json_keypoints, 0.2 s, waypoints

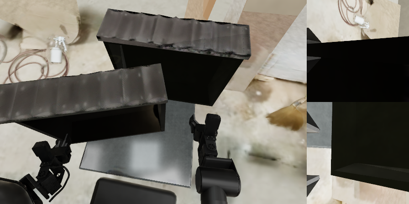R 462 -306 99, 84 4 -54, 3 -100 -2, 70. L 275 288 62, 82 28 -50, 33 -95 0, 16. Camera 176 -171 872, 39 11 -92, 18 -98 -4
{"right": {"points": [361.1, -310.4, 163.6, 460.6, -260.8, 100.0, 463.7, -350.4, 98.2]}, "left": {"points": [176.9, 254.2, 122.3, 281.1, 271.0, 62.5, 269.3, 305.2, 62.4]}}

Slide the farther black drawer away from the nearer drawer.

{"right": {"points": [385.4, -325.2, 149.7, 487.2, -278.7, 87.7, 488.1, -367.5, 86.1]}, "left": {"points": [154.9, 256.2, 121.6, 254.9, 287.2, 62.1, 247.2, 305.7, 62.2]}}
